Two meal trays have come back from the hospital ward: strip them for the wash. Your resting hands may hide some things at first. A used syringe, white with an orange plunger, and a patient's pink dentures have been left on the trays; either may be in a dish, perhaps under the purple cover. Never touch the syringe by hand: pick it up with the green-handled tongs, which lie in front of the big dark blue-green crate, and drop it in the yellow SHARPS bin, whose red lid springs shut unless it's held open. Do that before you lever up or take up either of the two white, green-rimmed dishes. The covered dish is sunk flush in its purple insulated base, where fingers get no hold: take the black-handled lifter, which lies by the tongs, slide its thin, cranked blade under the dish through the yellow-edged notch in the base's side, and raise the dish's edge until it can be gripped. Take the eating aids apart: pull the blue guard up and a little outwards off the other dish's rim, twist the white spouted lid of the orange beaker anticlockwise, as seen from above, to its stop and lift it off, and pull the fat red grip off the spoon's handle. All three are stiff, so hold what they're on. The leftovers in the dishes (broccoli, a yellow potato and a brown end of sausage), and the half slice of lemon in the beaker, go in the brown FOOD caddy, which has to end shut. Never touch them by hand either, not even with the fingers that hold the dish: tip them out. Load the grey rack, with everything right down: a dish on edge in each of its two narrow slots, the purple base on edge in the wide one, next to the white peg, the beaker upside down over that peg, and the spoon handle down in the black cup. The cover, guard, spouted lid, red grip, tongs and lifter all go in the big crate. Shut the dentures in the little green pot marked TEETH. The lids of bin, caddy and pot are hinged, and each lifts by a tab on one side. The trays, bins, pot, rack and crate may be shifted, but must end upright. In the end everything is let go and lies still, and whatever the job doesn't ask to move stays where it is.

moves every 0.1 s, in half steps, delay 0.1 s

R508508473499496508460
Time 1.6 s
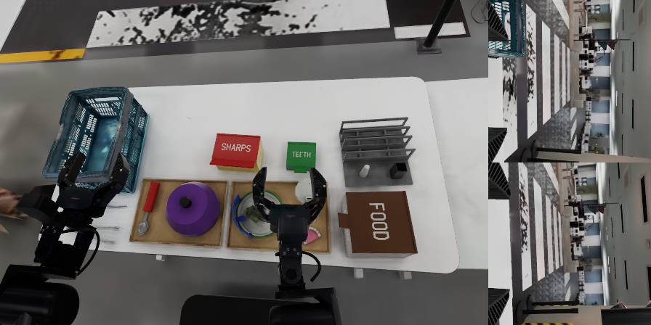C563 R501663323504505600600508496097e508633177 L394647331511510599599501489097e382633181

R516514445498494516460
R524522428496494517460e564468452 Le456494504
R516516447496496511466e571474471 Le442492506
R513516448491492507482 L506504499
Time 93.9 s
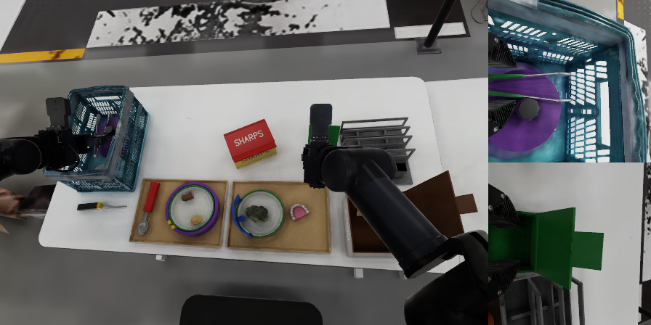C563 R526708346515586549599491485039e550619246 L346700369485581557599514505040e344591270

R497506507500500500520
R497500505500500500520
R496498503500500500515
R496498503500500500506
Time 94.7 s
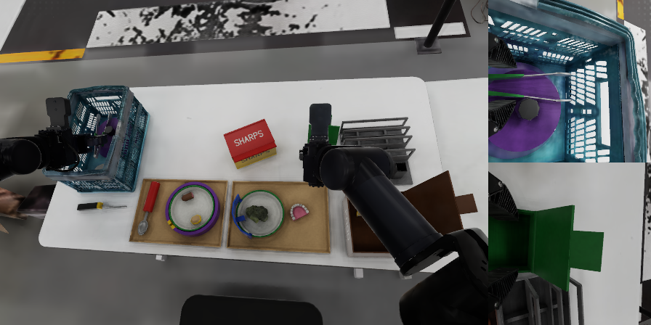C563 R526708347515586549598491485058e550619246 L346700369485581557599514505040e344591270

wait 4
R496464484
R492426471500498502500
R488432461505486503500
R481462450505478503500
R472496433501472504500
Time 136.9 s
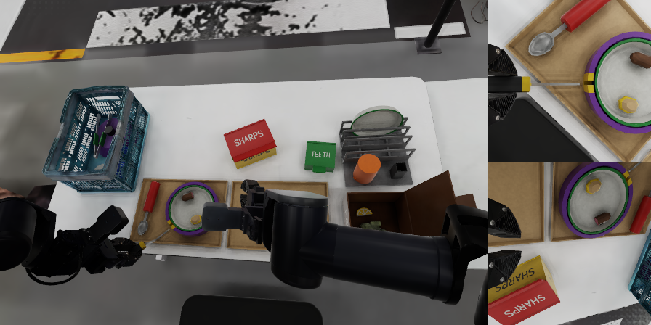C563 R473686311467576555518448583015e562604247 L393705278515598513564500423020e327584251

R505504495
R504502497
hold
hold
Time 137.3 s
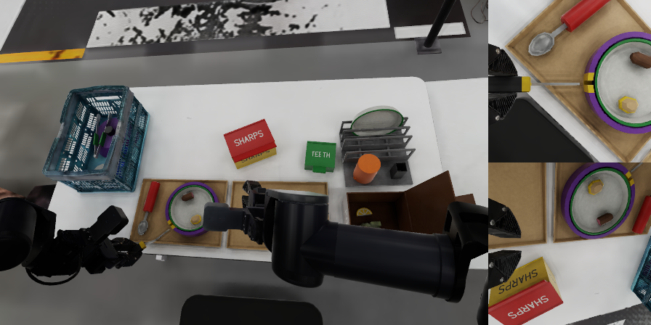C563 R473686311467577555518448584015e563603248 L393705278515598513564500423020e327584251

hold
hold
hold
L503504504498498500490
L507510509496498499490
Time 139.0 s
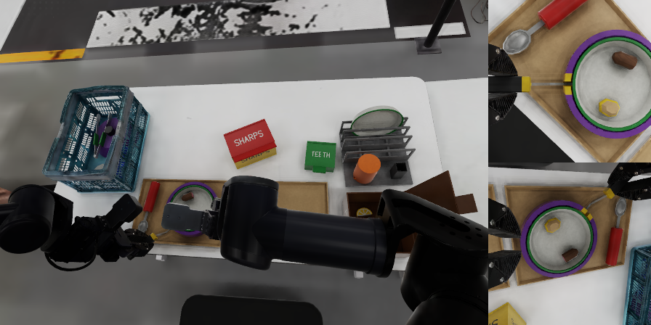C563 R449690299462586535521471593015e546614256 L400707284516598511565498424020e332587258

R459506484488500504500 L501496504507500493490
R457506482488500502500 L496492499510500488490
R451504481488500504500 L494492487508500489490
R472502490494500503500 L500494488505500493490
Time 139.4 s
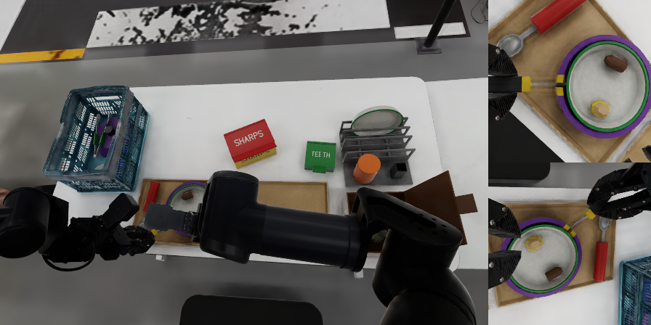C563 R440691295460587528521479596015e539617258 L400706286521596517565499424020e330586256

R481504493494500503500e486496514 L501496490503500493490
R478504489492500501500e484496516 L501494494505502493490
R477502495 L499494492503500493490
R479500495496500503500 L501496490501500494490
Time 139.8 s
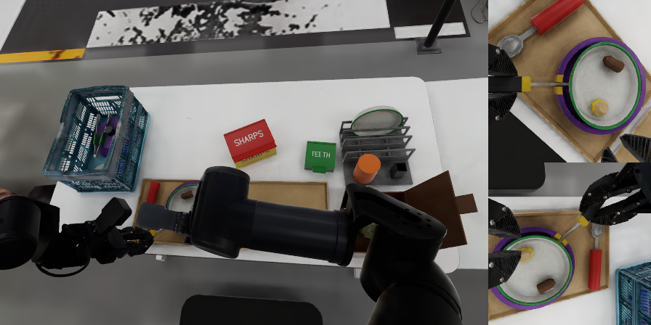C563 R436692293459588524521484596015e535618260 L400705286525595521565499424020e328586251

R483502492 L499496492503500495490
R485502492496500501500 L499498492503500495490
R483502492494500501500e486496512 L501498492
R483500496e490492514 L501496492501500496490
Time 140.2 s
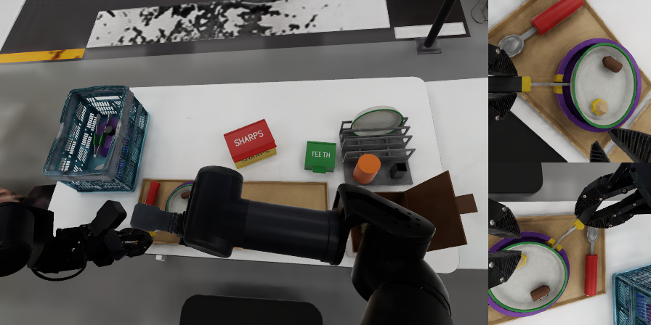C563 R432692291458589520521488597015e532619261 L400704285528593523565499424020e326585248

R490500501 L501496494
R492500499 L501500492
R496500499 L503500495
L501498496
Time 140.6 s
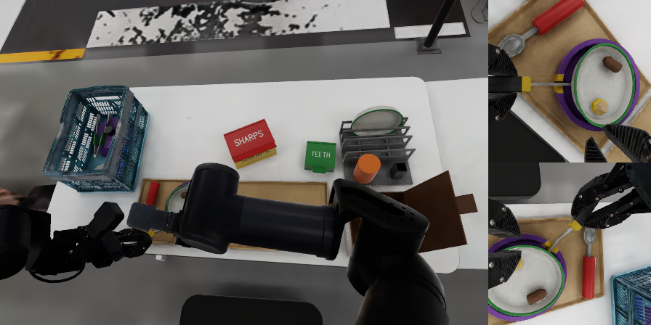C563 R431692291458589520522488597015e531618262 L400704285529593524565499424020e325585247

L501498496
hold
hold
hold
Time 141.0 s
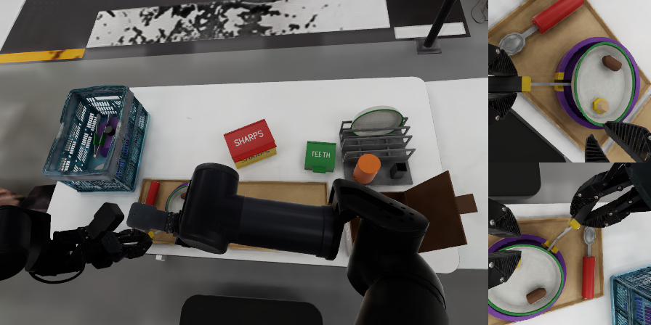C563 R431692291458589520522488597015e530619262 L400704285530593523565498424020e325585247

hold
R483518507498514502500
R468534513498528502500
R468542505496522501500
R476540503496512501500
R486536512
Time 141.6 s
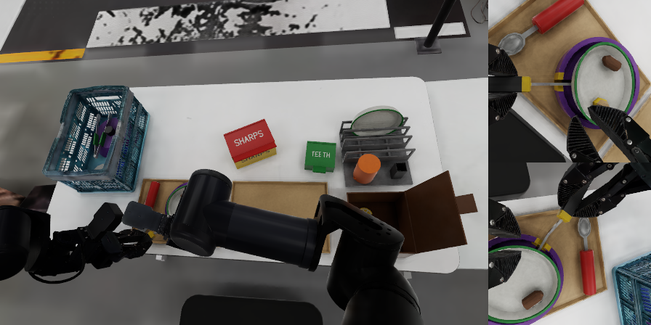C563 R425699293460588525535489593015e523624258 L400704285530593523565498424020e325585247

R487536508e485496508
R492524503500500500485e493494509
R501510504502500498485
R502502502502500498491
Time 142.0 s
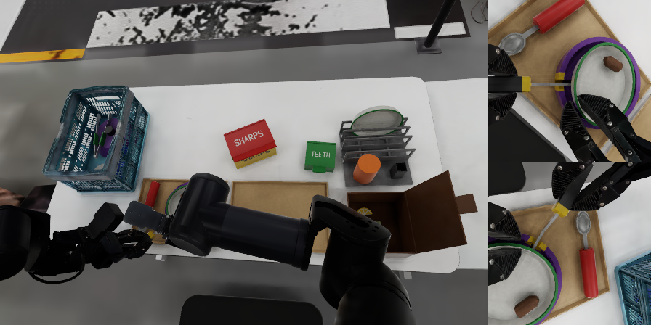C563 R423703294460588526536489593007e521625259 L400704284530593523565498424020e325585247

hold
hold
hold
R506482499502494502496
R510462497507488505496
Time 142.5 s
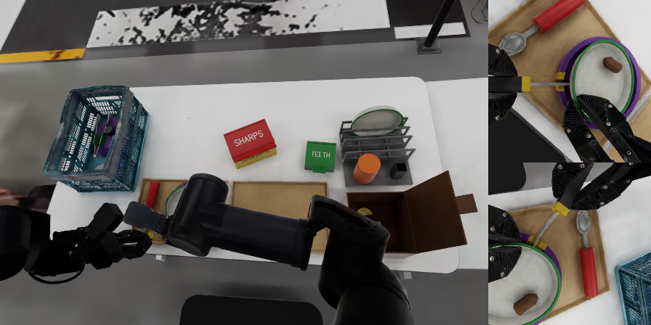C563 R423703294460588526535489593005e522624259 L400704284530593523565498424020e325585247

R508448499511486506496
R506446497511486506496
R502466498507492505496
R498486502
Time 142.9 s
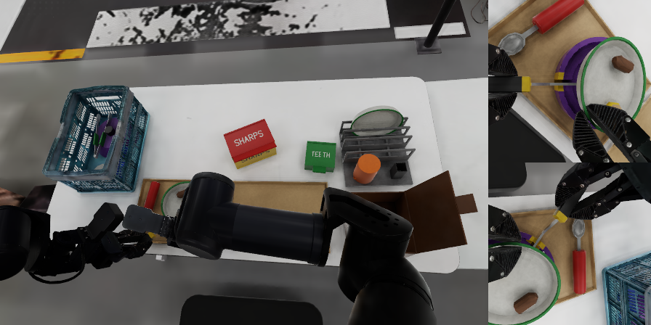C563 R425695293456585527528484595005e528621261 L400704285530593523565498424020e325585247

R498496500
R498496500
R498496500
R498496500
R498498502
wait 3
R528492500500514500496
R558484498502530500496
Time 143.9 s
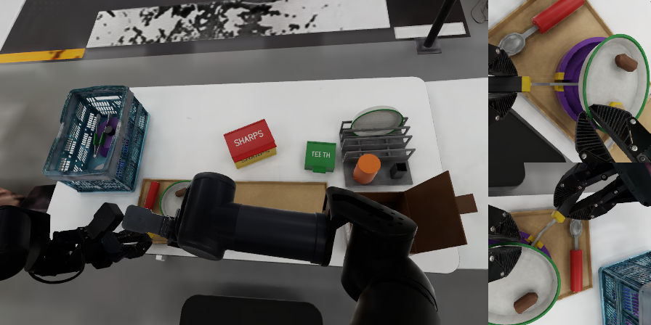C563 R426693294455585529529483594005e529621260 L400704285530593523565498424020e325585247

R549488493500524500496
R545488489498524500496
R560482495500530500496
R554488494500524500496e531508463
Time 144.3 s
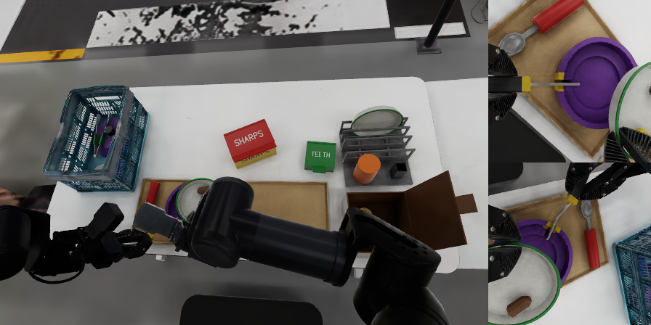C563 R437690293462585538547482587005e535625251 L400704285530593523565498424020e325585247

R552490494500522500496e536498470
R562488497500524500496
R562492497500522500496
R563490499500522500496
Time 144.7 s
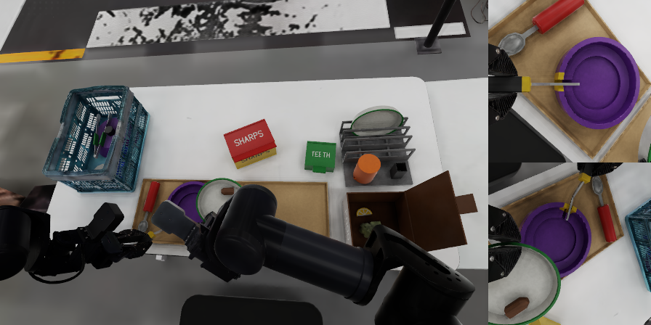C563 R449688293470585544561482577005e542626244 L400704285530593523565498424020e325585247

R566490496500522502496
R570492498500522500496
R572492495498520500496 L494494499499502504490
R571492500500520500496 L487488496495504507490
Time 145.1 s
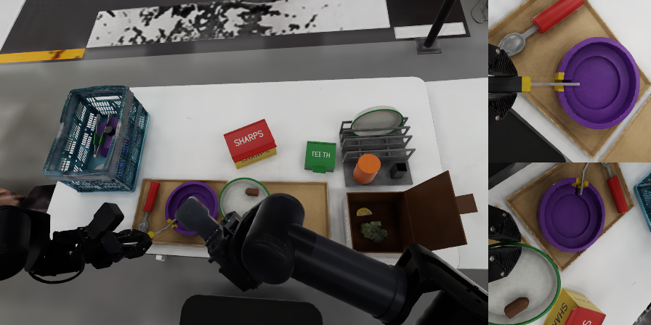C563 R462686293476585548572482567005e550623236 L399704284529593523565499424020e325584247

R575492503500522500496 L488482498493502507490
R571492500500522502496 L486478500493500507490
R576492505502524502496 L484476504495502509490
R571494504500522500496 L485476506495502509490
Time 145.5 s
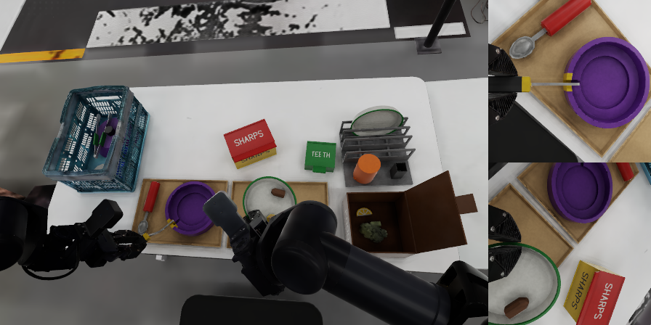C563 R477684294483584552582483555005e559618229 L397701283524595517563498423020e325582248

R572494508500522502496 L485466520497496505490
R573490514503524504496 L485456537498492500490
R570492512502524502496 L484454543498490500490
R562494511503524504496 L481452549500488498490
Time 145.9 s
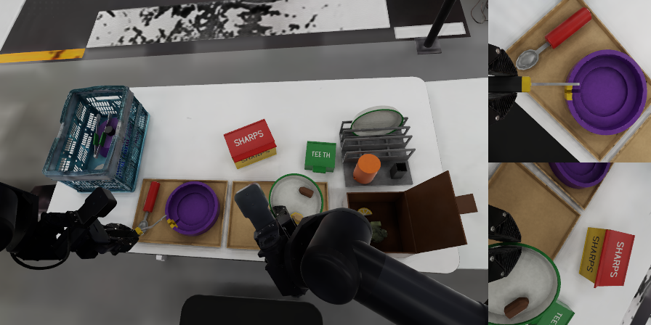C563 R493682297492583555591484538005e568610222 L393693287521597514566497425020e324579248

R561494515503524504496 L478450558502486498490
R563494515503524504496 L476446560502486498490
R544498512502516502496e519468493 L484462543502490498490
R544498508503514504496e519466491 L481466547502490498490
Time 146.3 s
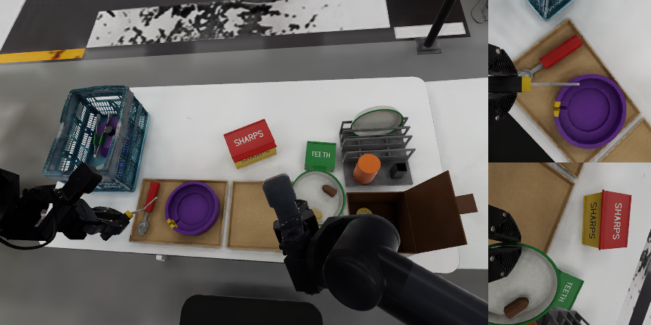C563 R504681300498581558596485524005e572603218 L390684297522596516572496430020e324575247

R546496509505518505496 L479462550502486498490
R556494512507522505496 L473452567504484497490
R535498507505514503496 L480468543502490498490
R533498505507512505496 L479472548506490497490
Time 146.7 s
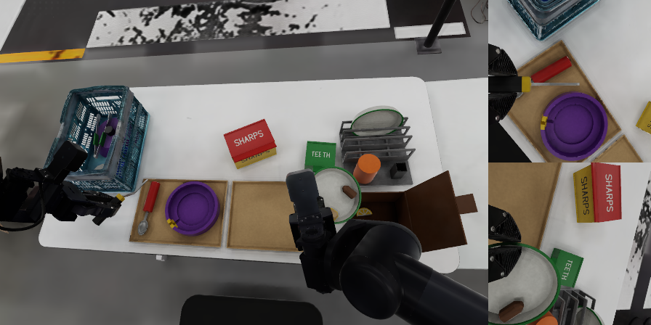C563 R512679302502579561599488512005e575598216 L387677305522596518576494435020e323573247

R533496505509514509496 L475470552505486495490
R543496504509516509496 L469464565507484493490
R528500500507510505496 L478476546503490495490
R524498498509510505496 L474480546505488495490
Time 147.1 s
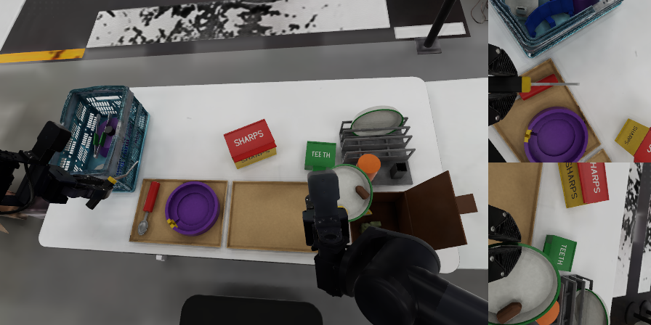C563 R518678304503575566600493502005e577592214 L383671314524594523581493441020e323571247

R524496498512512510496 L474476556507486495490
R530496498512514510496 L466472570511484492490
R523502495507510505496 L477480548507490495490
R517500493509508507496 L473486548507488495490
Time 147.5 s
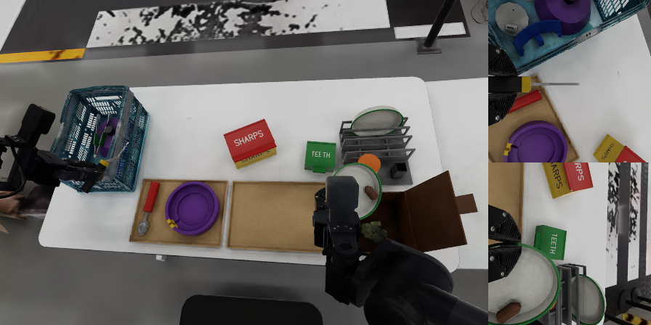C563 R523676305505569572600500493005e579588212 L379667324526592529585493447020e323571247

R519496495516510510496 L473484561507486495490
R523498493516512510496 L466482572509484495490
R517504489509508507496 L479488548507490495490
R513500492511506508496 L477492548507488495490
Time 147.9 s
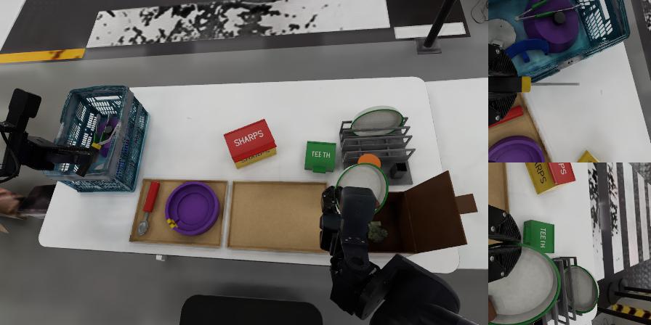C563 R527674305506561579599507487005e579588210 L374664335526589536589492454020e324570248

R515496494516508512496 L473494561507484495490
R519500489516510512496 L468492571507482495490
R512504488509508507496 L479494548505488495490
R513502490511508506496 L479500548503488495490
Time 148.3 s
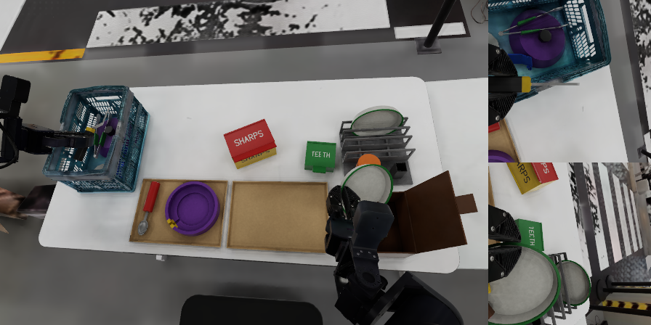C563 R530672304507552585597516483005e578590206 L369662348526586544592491463020e326571252

R515496494518510510496 L476504558505486495490
R518500487518510512496 L470502573508482497490
R512504488511506508496 L477504548504488497490
R513502490513508508496 L478514546504488497490
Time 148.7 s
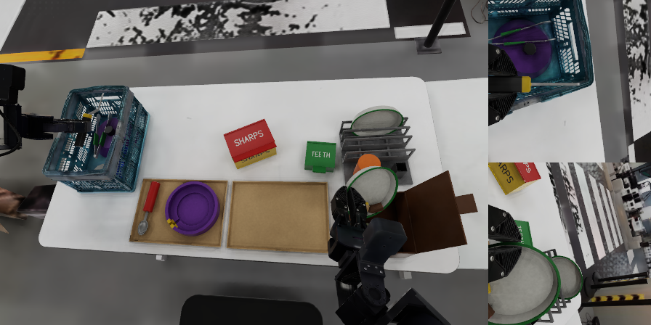C563 R532670303508543590595525480005e576594203 L365662358524584548595490470020e328572256

R515496490522512511496 L474526556506486497490
R516502487518512512496 L477528550504486497490
R516506486516510510496e479532483 L483548525502492500490
R514498488520510511496e475536481 L491566509
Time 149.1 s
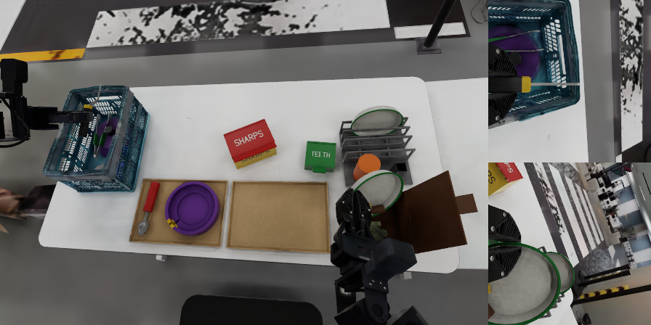C563 R536669302513529595591536477005e571602197 L362667368522582554597489478020e332576262

R512500486520510511496 L493584497
R509502491511506506496 L493554497
R509504491511506506496 L491554495
R508500489518508510496 L494562501
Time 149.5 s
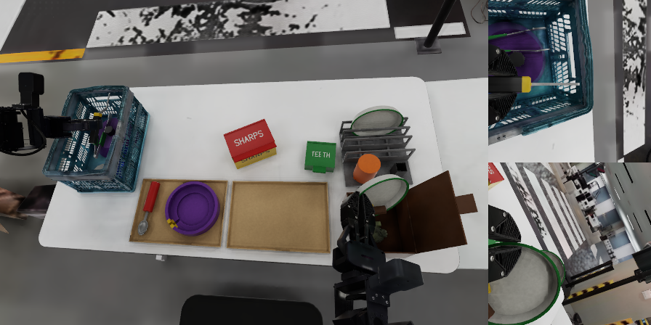C563 R537668300516519597587544477005e566608194 L362679369522581554597489478020e336581264

R510504486518510510496 L495580495
R509504491511508506496 L493560495
R509500491513508508496 L492546497
R508498489518510510496 L492540499
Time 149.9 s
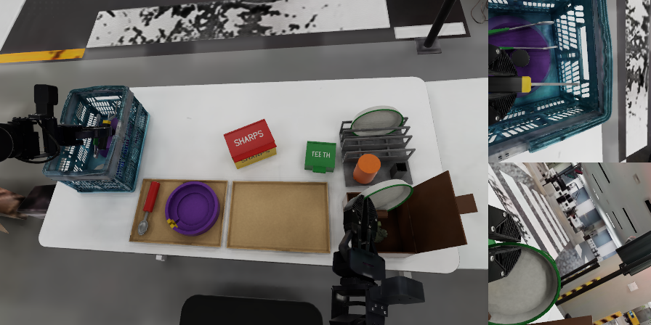C563 R539667298520510597583551477005e561614191 L362690368522582553597489478020e339586267

R508504487515510508496 L493542497
R507504491513508506496 L493534497
R505502495507504503496 L493520497
R503502493507504503496 L494516499
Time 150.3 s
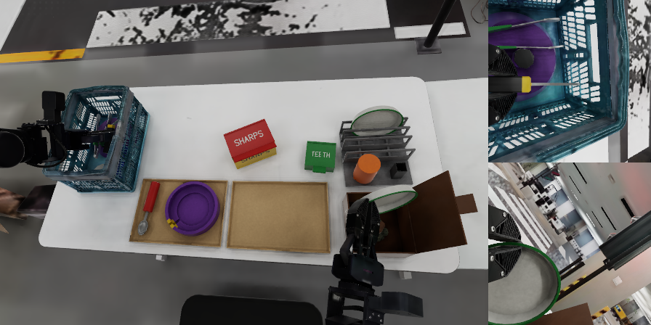C563 R541667296526501597579558478005e554620188 L362696368522582553597489478020e342590268

R505500493511504504496e469518482 L496518499
R503502492511504506496e463522479 L495520497
R509502491509506505496 L495520497
R509500491511506504496 L494518499
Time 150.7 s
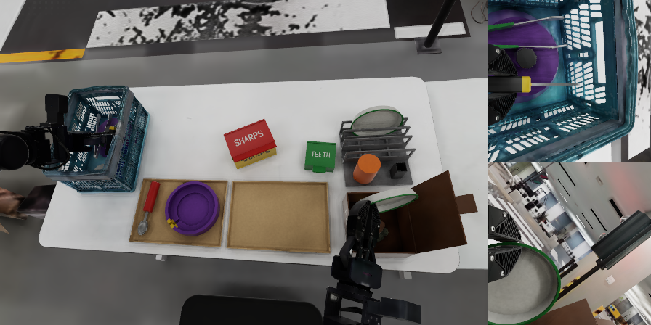C563 R542667295529495596576562480005e549623186 L361699368521582553597489478020e343591268

R507500493511506504496 L496518499
R501502496505504503496e471512482 L494512499
Re479504483 L496506499498498500515
R504500497 L496502499500498500515
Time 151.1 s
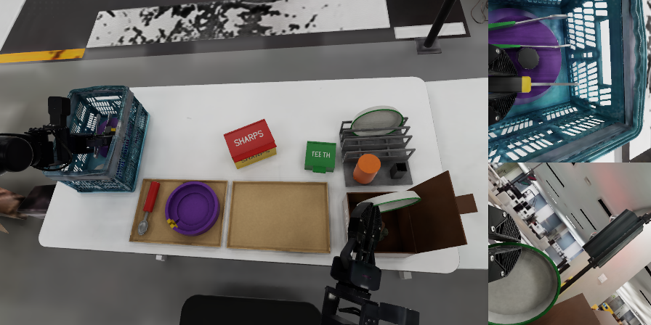C563 R542667294532492595574565481005e545626185 L361701368521582553597489478020e344592269

L496502501500500500514
L496502501500500500507e503494506
L496502499
hold
